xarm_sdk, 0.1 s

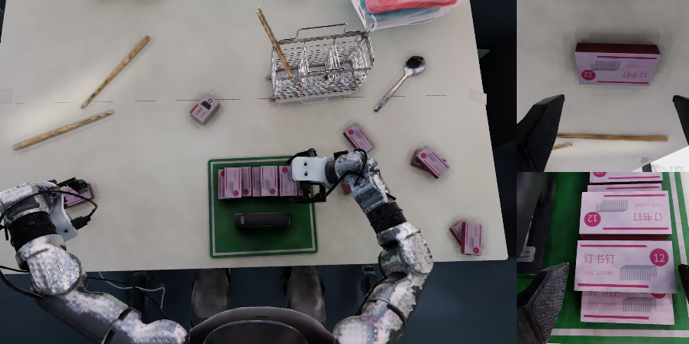R 304 -77 34, -1 70 -71, 100 2 0, 79. L 274 411 54, 24 10 -97, -39 92 0, 81. Camera 149 7 863, 21 -1 -98, -1 -100 1
right.set_servo_cartesian([304.1, -77.0, 33.6, -179.8, -44.8, 90.8])
right.set_gripper_position(820)
left.set_servo_cartesian([273.7, 411.2, 54.5, -179.8, 15.0, -157.3])
left.set_gripper_position(839)

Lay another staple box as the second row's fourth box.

right.set_servo_cartesian([303.8, -76.7, 44.8, -179.7, -44.8, 90.8])
right.set_gripper_position(823)
left.set_servo_cartesian([273.6, 411.4, 54.4, -179.8, 15.0, -157.3])
left.set_gripper_position(850)
